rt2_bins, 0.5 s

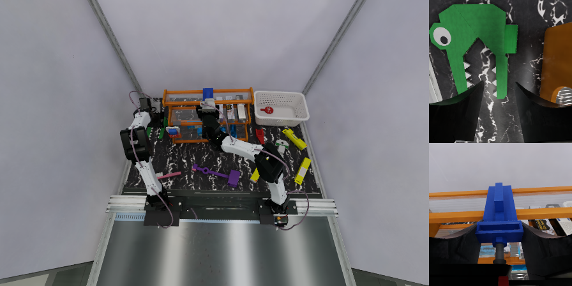R 446 73 301, 99 4 9, 4 -100 -1, 58. L 481 409 64, 51 -2 -86, -3 -100 0, 52. Camera -152 17 975, 49 2 -87, 3 -100 -1

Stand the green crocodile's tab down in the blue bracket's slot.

0 129 127 128 128 128 128 203 138 126 107 128 128 129 97
